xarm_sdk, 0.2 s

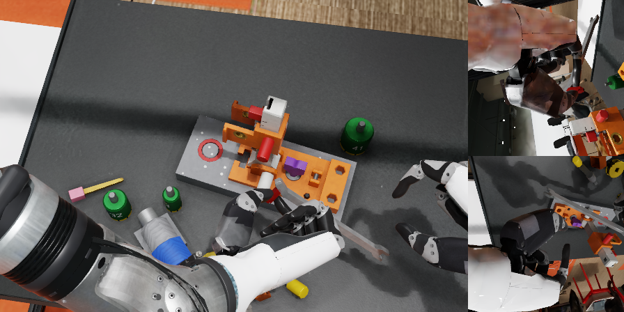R 299 -169 215, 11 68 -73, 91 23 35, 25, tips 11 84 182, 0 125 182, -11 82 116, -28 85 117, -46 87 119. L 307 -44 190, 92 8 -39, 15 84 53, 4, tips 6 -91 180, -4 -114 176, -16 -84 118, -33 -83 117, -51 -87 118. Camera 93 -33 765, 40 6 -91, 14 -99 0
right.set_servo_cartesian([299.4, -169.1, 215.1, 154.2, -36.1, 120.1])
right.set_gripper_position(227)
right.move_thumb(10.5, 84.3, 182.5)
right.move_index(-0.3, 124.7, 182.1)
right.move_middle(-10.7, 82.2, 116.2)
right.move_ring(-28.1, 84.6, 116.9)
right.move_little(-46.0, 86.9, 118.8)
left.set_servo_cartesian([307.1, -44.1, 190.4, 126.7, 49.1, 124.2])
left.set_gripper_position(36)
left.move_thumb(6.0, -91.0, 179.8)
left.move_index(-4.0, -114.2, 175.7)
left.move_middle(-15.7, -83.6, 118.1)
left.move_ring(-33.0, -83.1, 116.6)
left.move_little(-50.8, -86.7, 117.7)

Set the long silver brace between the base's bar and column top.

right.set_servo_cartesian([305.9, -159.1, 209.3, 167.3, -33.3, 112.6])
right.set_gripper_position(230)
right.move_thumb(10.5, 84.6, 182.4)
right.move_index(-0.2, 124.4, 182.1)
left.set_servo_cartesian([307.2, -44.2, 190.6, 126.9, 49.1, 124.3])
left.set_gripper_position(0)
left.move_thumb(6.0, -90.6, 180.0)
left.move_index(-4.0, -114.4, 175.8)
left.move_middle(-15.6, -83.6, 117.9)
